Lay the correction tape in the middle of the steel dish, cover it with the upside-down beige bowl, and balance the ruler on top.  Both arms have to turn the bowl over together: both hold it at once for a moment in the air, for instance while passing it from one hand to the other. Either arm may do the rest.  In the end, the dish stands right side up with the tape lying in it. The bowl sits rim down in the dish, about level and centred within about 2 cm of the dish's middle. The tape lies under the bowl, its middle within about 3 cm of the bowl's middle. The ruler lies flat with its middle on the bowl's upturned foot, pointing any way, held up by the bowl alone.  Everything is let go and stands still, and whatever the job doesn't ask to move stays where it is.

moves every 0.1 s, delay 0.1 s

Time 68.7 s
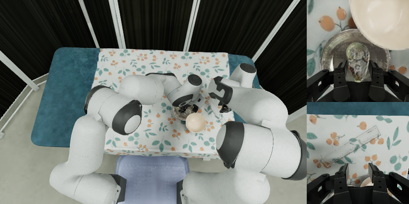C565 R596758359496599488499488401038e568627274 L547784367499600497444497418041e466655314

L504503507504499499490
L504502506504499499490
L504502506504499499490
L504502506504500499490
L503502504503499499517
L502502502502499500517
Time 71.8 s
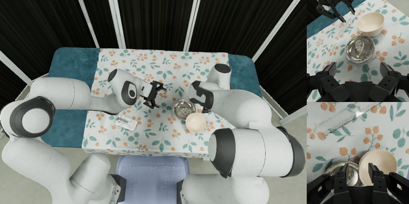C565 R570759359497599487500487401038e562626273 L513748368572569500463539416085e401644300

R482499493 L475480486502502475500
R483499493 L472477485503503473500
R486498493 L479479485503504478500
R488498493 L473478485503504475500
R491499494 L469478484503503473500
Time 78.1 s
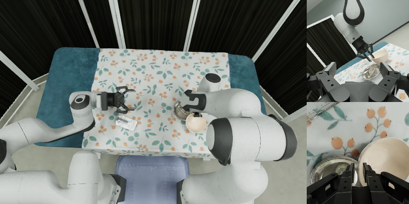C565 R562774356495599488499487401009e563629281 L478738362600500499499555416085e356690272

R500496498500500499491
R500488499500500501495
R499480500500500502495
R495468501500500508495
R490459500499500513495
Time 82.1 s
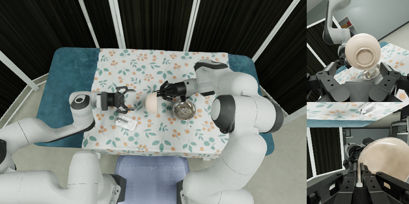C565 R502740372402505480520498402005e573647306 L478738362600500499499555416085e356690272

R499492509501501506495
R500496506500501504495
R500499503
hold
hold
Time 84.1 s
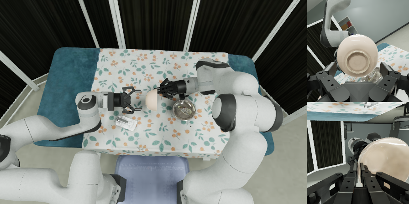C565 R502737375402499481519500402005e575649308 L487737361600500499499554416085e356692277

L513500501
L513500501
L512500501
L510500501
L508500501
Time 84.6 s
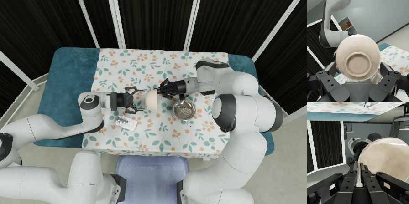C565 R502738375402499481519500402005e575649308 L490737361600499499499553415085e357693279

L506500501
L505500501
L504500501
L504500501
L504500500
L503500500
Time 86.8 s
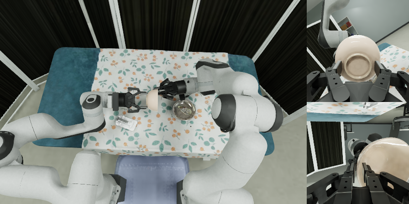C565 R501738374402500480520499402023e574648308 L492737361600500499499555416063e357694281

R517500506500501499507
R528500509
R542501510499504496500
R554500511498505493500
R547498509498504494500
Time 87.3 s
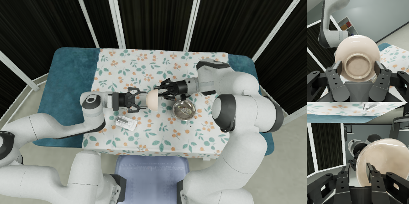C565 R505738375402502482518498402030e575648307 L492737361600500499499555416063e357694281

R549497505496506490500
R549498501494508486500
R553500497492511481523 L503500500500501502490
R556501495492513478523 L506501501500501504490
R558500493491514477520 L516502503500501510490
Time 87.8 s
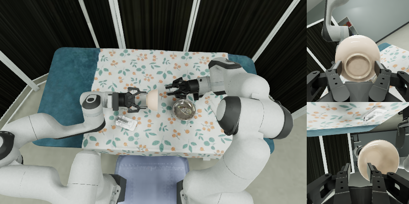C565 R523739377402518492506487401041e576642300 L492737362600500499499555417063e358692282

R558500491491515477512 L525503504499500516490
R557500489491515477500 L536505504499501523490
R556502488491515477500 L543507502498501528490
R556503488491515477500 L545510501497502532490
R556503488491515477500 L545513500497501534490
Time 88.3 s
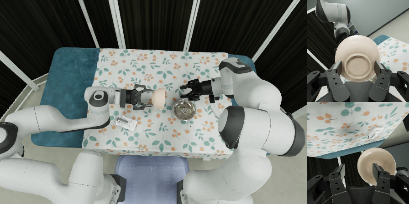C565 R539740375409541504486477404053e573633288 L502736364599516500491555417063e363684290

R556504488491515477500 L542515501498501535490
R556505488490515477500 L539516503498500535490
R556506488490515477500 L537517506499499535490
R555506488490515477500 L536516510499499535490
R555507488491515478500 L536516511500498535490
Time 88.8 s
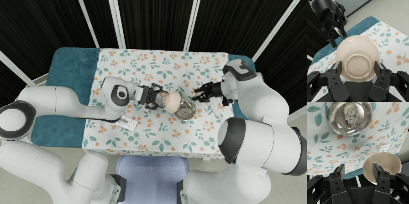C565 R558743372426566512462473412053e569628276 L519740363587549496470547417063e386659302

R554508488491515478500 L535516513501498535490
R554510488491515478500 L534518514502498535490
R554512488490515478500 L533517515502498535490
R553514489490515478500 L531515514502498534490
R553515489490515478500 L530512515502498533490
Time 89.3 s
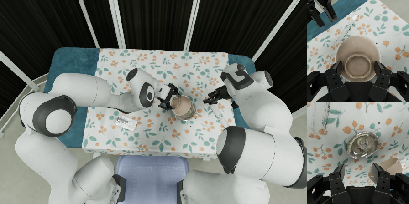C565 R576747368450586513439476424053e567625270 L534749364562578496454532417063e422639303

R551519489491515478500 L528512513502498532490
R550521489491514478500 L526516512501498530490
R536516492494510484500 L516514509500497521490
R531518493494510486500 L511520509499497519490
R529520495494510486500 L507524509499497518490
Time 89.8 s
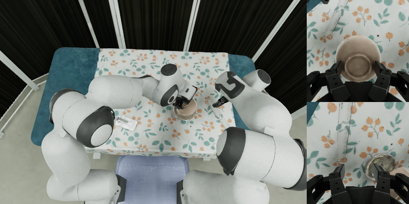C565 R591753364476597509422487438053e567625270 L546753365530595500445517418063e449637300

R528523496494509486500 L506528509498498518490
R522519498495507490500 L507523507498498514490
R519519499496506492500 L507521506499498512490
R518518500496505493500 L505519506499498511490
R518518500497505492500 L503518506500498511490
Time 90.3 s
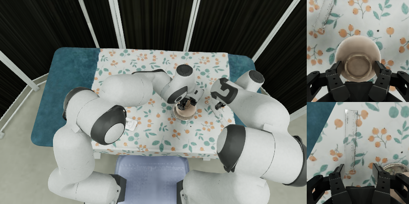C565 R596758363489599505417493445053e567626272 L547759366516599499443508418063e456641303

R516517500497505493500 L502516506500498510490
R515516500497504494500 L502516505500498510490
R514513500497503495500 L501513505500498508490
R514513501498503495500 L500513505500498508490
R514513501498504495500 L499513505500498508490
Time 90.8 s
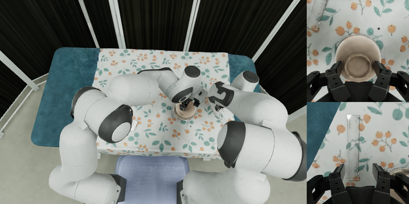C565 R598762362495600502414497449053e568627274 L549763367507600499443503418063e460644305

R513512501498503495500 L499513505501498508490
R512510501498502496500 L499511504501498506490
R511508501499502497500 L499508504501498505490
R511507501 L498507504501498504490
R511506501 L497505504501498504490
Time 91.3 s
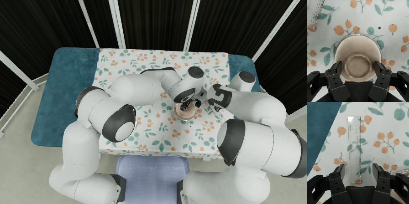C565 R598764362499600501413499451053e569627276 L549765367504600498443501418063e463646307

R511506501 L497505504501498504490
R510505501 L498505503501499503490
R506504502 L500504502
R503502503 L500502501
R501500504
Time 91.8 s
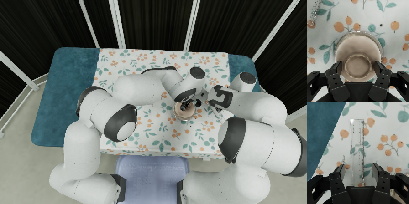C565 R601765361500600500412500452053e569628277 L549766368500600500444500417063e463647307

R500498503
R500498502
hold
hold
hold
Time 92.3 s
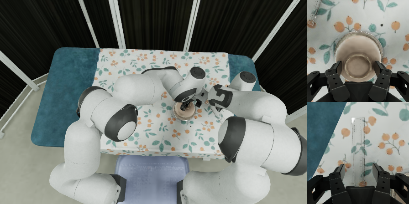C565 R601765362500600500412501452053e570628278 L549767368500600500444500417063e464647307

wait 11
L499501499
L500502499
L500506499
L501509500500500501490
L501514500
L502518500
L502520500
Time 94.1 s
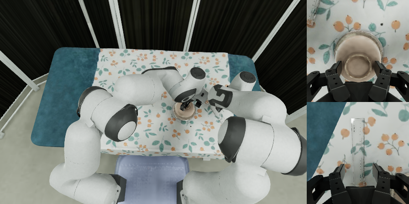C565 R601765362500600500412500452053e570628278 L548768368499600500443499418063e464647308

L503519500
L505515501
L506512502
L507509503
L507507504
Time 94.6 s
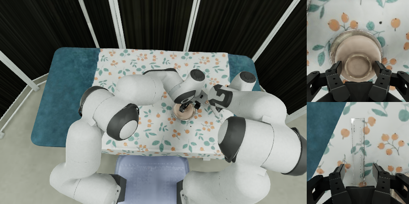C565 R601765362500600500412500452053e570628278 L547771367498600499443498418063e465649309

L507507504
L507507504
L507506504501499498519
L506505503501499499519
R500504500 L504502503500499499519
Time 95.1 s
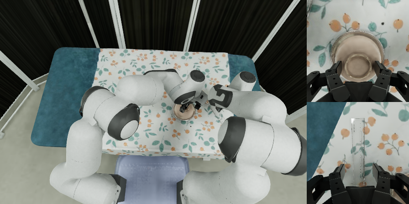C565 R601765362500600500412500452053e570628278 L548772368499600500444499417067e465649309

R500509499 L502499502500500500511
R500522499 L498489501
R500534498 L495480499
R501543498 L484470496
R501549499 L473461492
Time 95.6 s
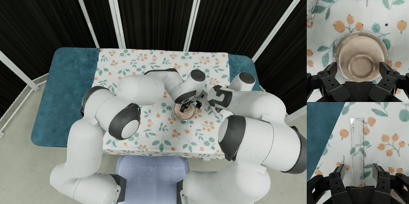C565 R601768362500600499412500452053e570629280 L550771369500600501444501417082e465649309

R501543500 L468461489
R501537501 L457463483497501501500
R501530502 L449468478497502502500
R501525503 L443471475497502502500
R502519504 L452478475497502502500
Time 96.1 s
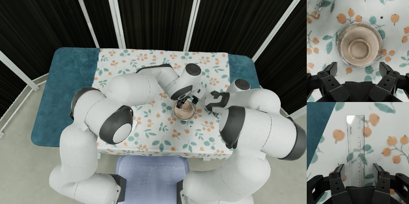C565 R601780360500600498412499452053e573633288 L542761371501600502446502416082e460642304

R502516504 L451481475497502502500
R502514505 L450483474497502501500
R502513505 L446483474497503501500
R502512505 L453486476498503501500
R502511505 L452486477
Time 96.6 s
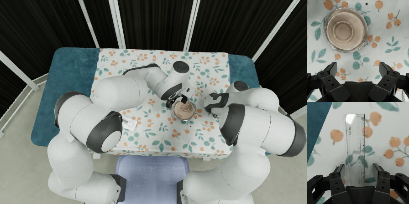C565 R601784360500600498412499452053e574635290 L525755368499600500445500416082e453634294

R502510505 L451486476
R502509506 L447486475
R502508506 L455488478
R501508504 L453486478
R501506503 L452485478
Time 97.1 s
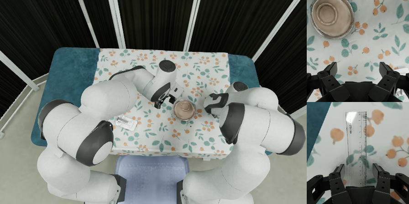C565 R601785361500600500412500452053e575636291 L511751365499600499445499416082e448629285

R500503502 L448484478
R500501501 L456487480
L455484480
L455481479
L458481479
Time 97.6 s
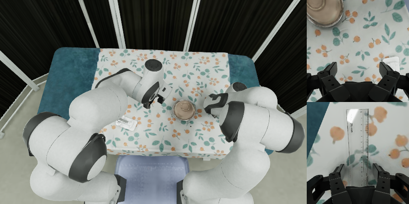C565 R601787361500600500412500452053e575637293 L499746364499600500445500417082e445625275

L461480479
L465479478
R500498500500500500491 L475485478
R500498500500500500491 L483491480
R500498499500500500486 L488496481
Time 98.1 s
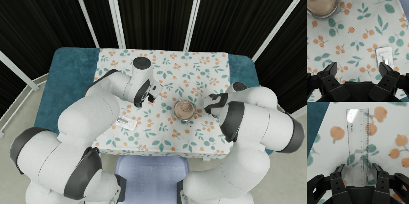C565 R601786362500600500412500452047e575636293 L489740363500600502445501417082e443623266

R501499498500500501493 L491500482497501500500
R500499498499500501488 L492501483497501500500
R500500498499500501493 L492500484497502500500
R500499498499501501485 L493499487
R500498498499501501486 L494498491
